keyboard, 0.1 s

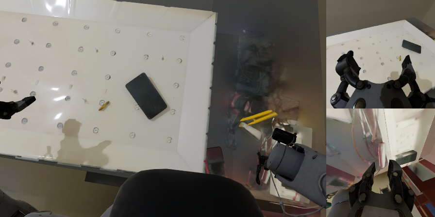R 397 806 6, 26 97 -2, 86 -24 -44, 36. L -403 545 223, 48 27 83, 87 -2 -50, 121. Camera 879, 0 96 27, 100 0 0

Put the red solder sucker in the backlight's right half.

R> d1 f7 s1 x1
